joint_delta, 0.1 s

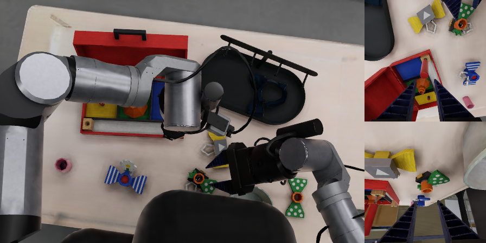R joints -17 -29 30 -83 -73 71 -5, 222 -52 77, -17 61 -77, -95 -30 -3, 41. L joints -88 32 -98 -90 80 62 111, 336 47 157, 1 0 -100, -97 25 -1, 36. Camera 137 10 1222, 18 2 -98, 14 -99 0

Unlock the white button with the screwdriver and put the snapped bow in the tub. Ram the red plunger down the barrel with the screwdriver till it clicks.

R490517511529515492506501 L515465496558513502513501
